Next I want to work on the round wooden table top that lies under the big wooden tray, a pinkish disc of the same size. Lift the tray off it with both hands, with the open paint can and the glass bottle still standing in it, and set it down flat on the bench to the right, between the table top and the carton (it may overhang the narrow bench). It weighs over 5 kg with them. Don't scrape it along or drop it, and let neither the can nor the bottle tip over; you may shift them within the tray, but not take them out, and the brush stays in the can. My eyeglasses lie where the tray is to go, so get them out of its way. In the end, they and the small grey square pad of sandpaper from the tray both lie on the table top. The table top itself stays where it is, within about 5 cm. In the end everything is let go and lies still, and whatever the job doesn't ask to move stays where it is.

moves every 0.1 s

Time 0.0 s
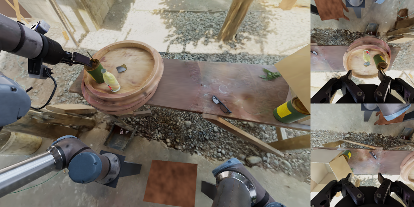C561 R614585300511587548402501521088 L414586346509587548402498522087

R498507503500498500490 L494503512499501500478
R495514507499497500490 L489506524498502501478
R491526513499493500490 L479511547496503501478
R488537519498490500490 L470515565495505502490
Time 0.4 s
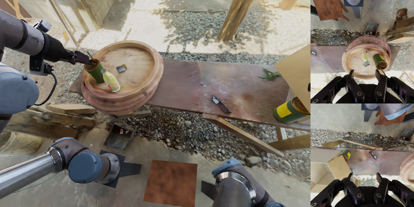C561 R612588301509587548402500518079 L411587351509588546403498523069

R484548524497488499500 L462519581494506502492
R481557528497485499500 L457521591493507502500
R479563531497484499500 L454523597493507502500
R478566533497483499500 L452524599492507502500
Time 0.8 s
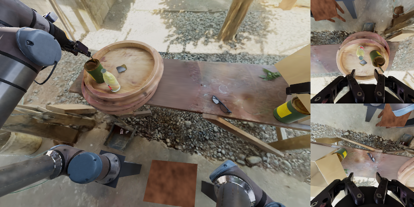C561 R608601308504589546400501507077 L402592372509591540404497528065

R477568533496483499500 L451525601492507502500
R477568534496483500500 L451525601492507502500
R476569534496483500500 L451525601492508502500
R476569534496482500500 L451526601492508502500
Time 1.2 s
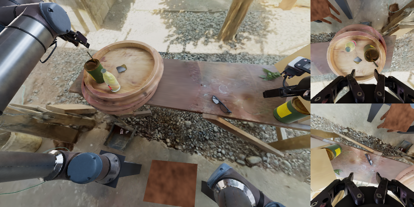C561 R604615315499590544400502494077 L392597393510593534406498533065

R476569533496482499500 L451526600492508502500
R476569533497482499500 L451526600492508502500
R477569533497482499500 L452529599490509503500
R477569533497482499500 L453532598488511504500
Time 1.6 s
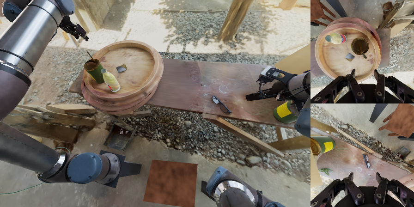C561 R598633324492591540403501477077 L380603421510596526409499541065

R477569533496483499500 L455543594490509503500
R476569533496483499500 L458554589493506502500
R476569533496483500500 L463569578496503501500
R476569533496482500500 L468581569
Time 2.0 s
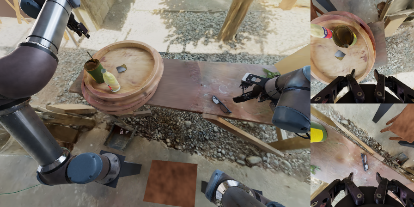C561 R592650332487593535407501464077 L370615442509598519411500546065

R478565531497483500500 L474591556
R479561529497484500500 L480596546
R483550525498487499500 L485587534
R485541521498489499500 L489577526
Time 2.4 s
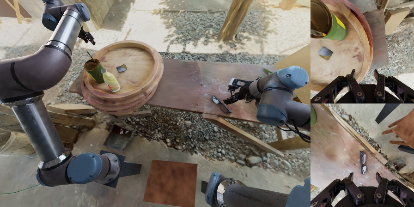C561 R587665339483594531412500452077 L364636455509598518411500546065

R490528515499493499500 L493555516
R494517510499495500500 L496536509
R497509506 L498520504
R499504504 L499511502
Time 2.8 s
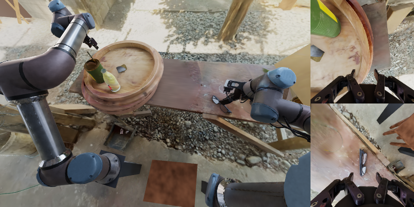C561 R585670341482594529415499448077 L363647457509598518411500546065

R499502503 L499506501
R499501502 L499504500
L500502500
hold
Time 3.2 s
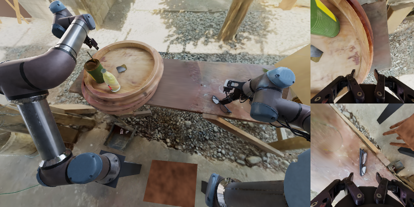C561 R585671342481594529415499447077 L363648458509598518411500546065

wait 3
R501508500
R502518500500501500500
R503532501500502500500
R503543501
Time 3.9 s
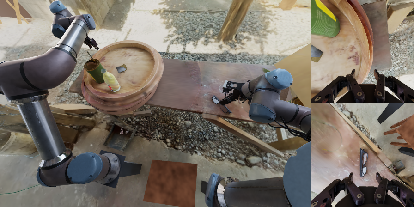C561 R585674342481594529415499447077 L363648458509598518411500546065

R503544500
R503542500
R502536499
R502530499
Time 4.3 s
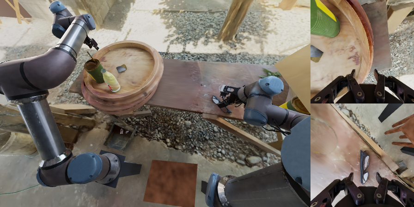C561 R586683343481594530415500448077 L363648458509598518411500546065

R501521498
R501514498
R501508498
R501504498
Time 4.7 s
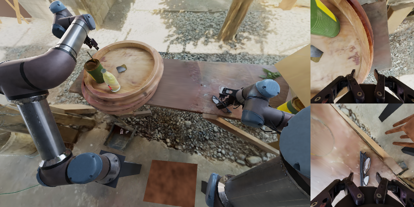C561 R586687343482594530415500448077 L363648458509598518411500546065

R501503499
R500502499
hold
hold
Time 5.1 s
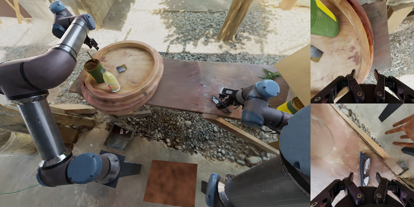C561 R586688343482594529414499448077 L363648458509598518411500546065

hold
hold
hold
R500504500500500500460
R500509499500500500460
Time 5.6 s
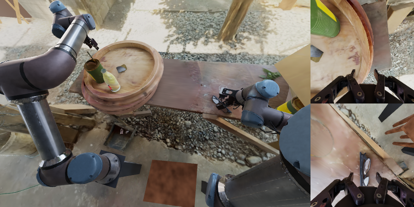C561 R586688342482594529414499448077 L363648458509598518411500546065

R501508499500500500460
R501507499
R501504500500500500460
R501502500500500500460
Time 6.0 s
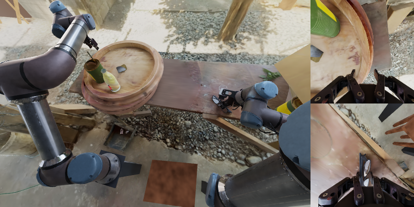C561 R586690342482594529414499448038 L363648458509598518411500546065

R500501500500500500463
R500501500500500500462
R498488501500500500464
R496475502500500500464
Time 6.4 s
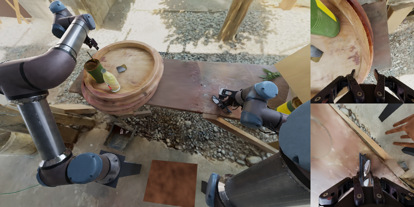C561 R586690342482594529414499449036 L363648458509598518411500546065

R483455508500500500464
R470439514
R449439523
R432443530
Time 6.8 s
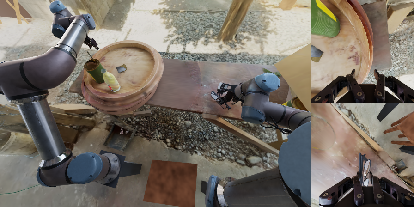C561 R580678345482594529414499449035 L363648458509598518411500546065

R418450536
R410456539
R406459541
R404462542
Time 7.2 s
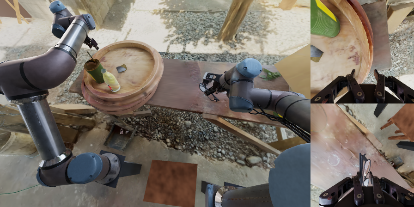C561 R562668354482594529414500449035 L363648458509598518411500546065

R403464542
R402464542
R402465542
R402465542
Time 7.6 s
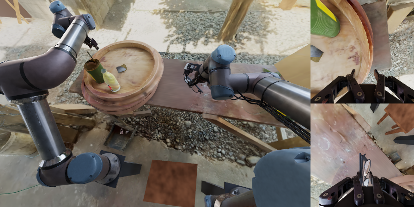C561 R539659364482594529414500449035 L363648458509598518411500546065

R402465542
R402466542
R400469541500502500490
R399472541500503500490
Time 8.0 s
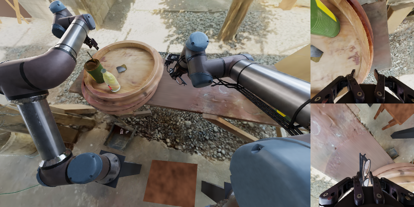C561 R513650376482594530414500449035 L363648458509598518411500546065

R398478539500506500490
R397482538500508500490
R396489537500510500490
R395494535500511500490
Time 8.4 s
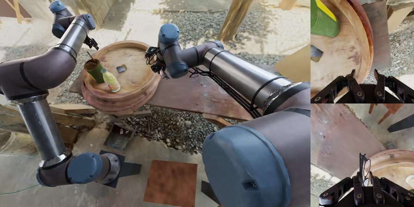C561 R489646386484594531411500454035 L363648458509598518411500546065

R394498535500512500490
R394500534500513500490
R395504533499514500490
R396507532499515500490
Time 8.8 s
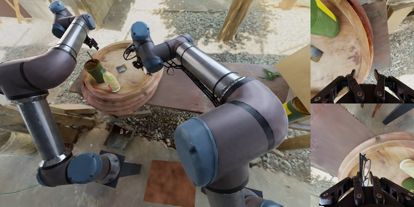C561 R464645395487594532407500464035 L363648458509598518411500546065

R416526525499512500490
R437544517500508500490
R460553509500505500490
R478557505
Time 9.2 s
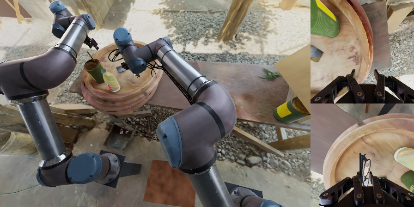C561 R447654400490594533404499472035 L363648458509598518411500546065

R488548503
R494539502
R497528500
R498517500
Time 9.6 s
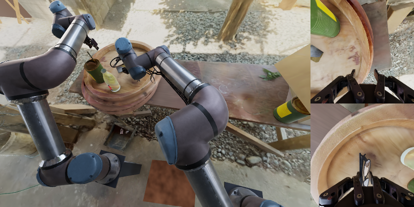C561 R445664401490594533404499473035 L363648458509598518411500546065

R499510499
R499505499
R499503499
hold
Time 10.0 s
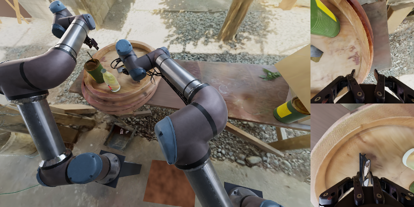C561 R445665401490594533404499473035 L363648458509598518411500546065

hold
hold
hold
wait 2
R500499501500500500531
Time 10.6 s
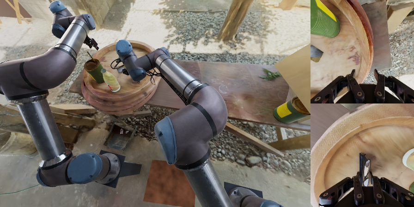C561 R444666401490594533404499473035 L363648458509598518411500546065

R500499501500500500531
R500498501500500500531
R501497500500500500531
R501484500500500499526
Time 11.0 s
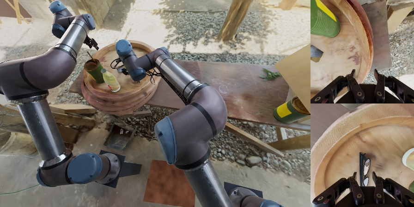C561 R444665401490594533404499473061 L363648458509598518411500546065

R501472499500500499510
R506451492
R510433485500501500500
R514440480500511500500
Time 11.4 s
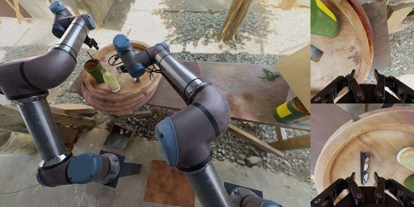C561 R445657400491594533404500473066 L363648458509598518411500546065

R516453477499521500500
R519471473499529500500
R521483470499535500500
R525490465499537501500
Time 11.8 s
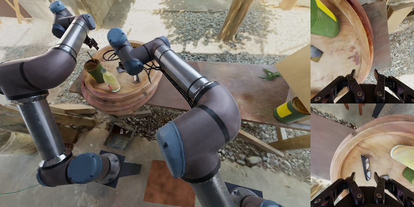C561 R450648394498594533400500494066 L363648458509598518411500546065

R527494462499539501500
R529497459499540501500
R530498457498540500500
R530498457498539500500
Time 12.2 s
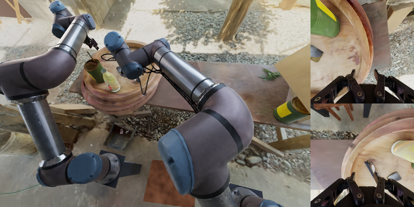C561 R456648384508595531404499527066 L363648458509598518411500546065

R530498457498539500500
R526498463499533500500
R522498468499529500500
R516498477500520500500
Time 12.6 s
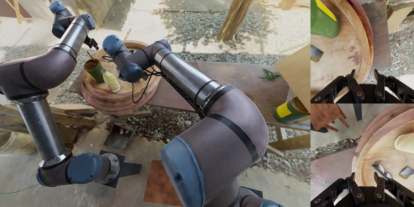C561 R462648375516595526415500553066 L363648458509598518411500546065

R510498485500512500500
R506498491500507500500
R503498495500503500500
R502498497
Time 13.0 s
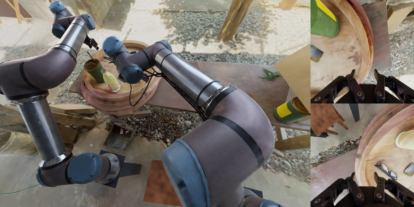C561 R464648373518595525420500560066 L363648458509598518411500546065

R501498498
R501498499
hold
hold
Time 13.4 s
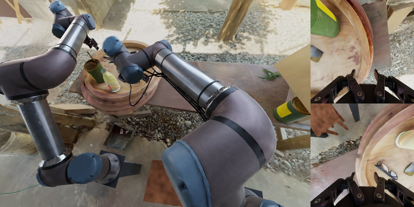C561 R464648372519595525420500560066 L363648458509598518411500546065

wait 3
R501511500 L500509501
R502522500 L501518502
R502533500 L501527502
R502540500 L501533502
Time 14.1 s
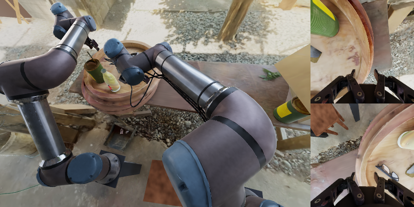C561 R465651372519595525420500560066 L363651458509598518411500546065

R501542501 L501534501
R501541501 L501533501
R500538501 L501532500
R500536501 L500531500
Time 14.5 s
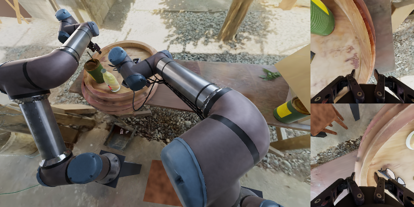C561 R465659372519595525420500560066 L363657458509598518411500546065

R500528501 L500523500
R500520501 L500516500
R500512501 L500510500
R500508501 L500506500
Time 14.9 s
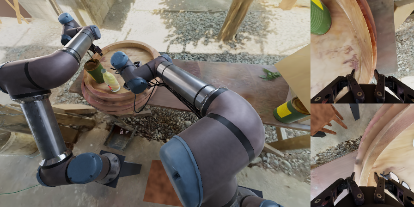C561 R465665372519595525420500560066 L363662458509598518411500546065

R500505501 L500504500
R500504501 L500503500
R500502500
hold
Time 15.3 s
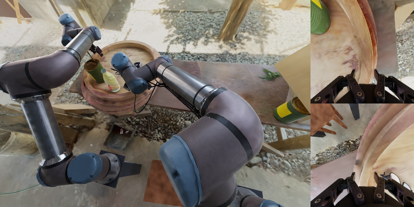C561 R465666372519595525420500560066 L363663458509598518411500546065

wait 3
L500501500
L500503500
L500503500
L500503500
L500502500
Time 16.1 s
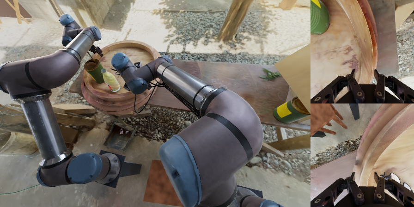C561 R465666372519595525420500560066 L363664458509598518411500546065

hold
hold
R500499500500500500460 L500500500500500500460
R500499500500500500460 L500500500500500500460
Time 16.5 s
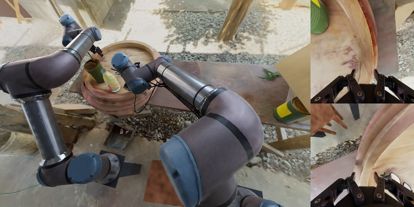C561 R465666372519595525420500560066 L363664458509598518411500546065

R500499500500500500460 L500500500500500500460
hold
R500499501500500500460 L500500500500500500460
R500500501500500500463 L501500500500501500463
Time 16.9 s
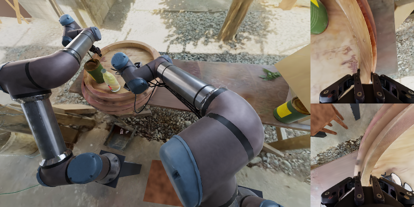C561 R466666372519595524420501560029 L362664458509598519411499546033

R500500500500500500471 L500500500500500500466
R500500500500500500471 L500500500500500500466
R500500500500500500471 L500500500500500500466
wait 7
R500499500 L500499500
hold
R500498500 L500498500
R500498500 L500498500
R500497500 L500497500
R500497500 L500497500
R500496500 L500496500
R500496500 L500496500
R500495501 L500495500
R500495501 L500495501
R500494501 L500494501
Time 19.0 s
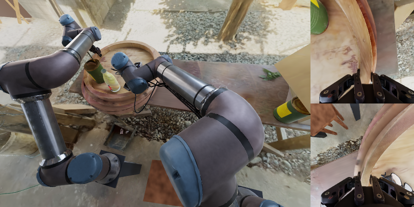C561 R466666371519595524420501560029 L363664458509598518411499546033

R500494501 L500494501
R500493501 L500493501
R500492502 L500492502
R500492502 L499491502
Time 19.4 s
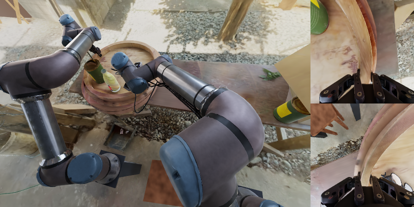C561 R466666371520595523420502560029 L363664458509598518411500546033

R499490502 L499490502
R499489502 L499489502
R499487503 L499486503
R499485503 L500484503
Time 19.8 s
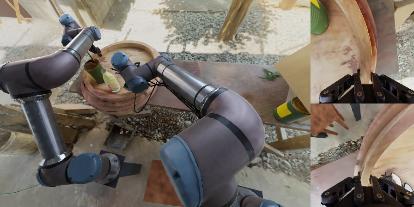C561 R466665371520595523420502560029 L363664457509598517411500546033

R499482503 L500480503
R499479503 L500476503
R499476503 L500472503
R499473503 L499467504
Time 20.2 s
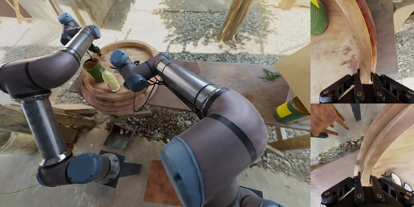C561 R466662371520595523420502560029 L363662457509598517411500546033

R499472503 L500467504
R499472503 L500467504
R499475503 L500470503
R499478503 L500473503
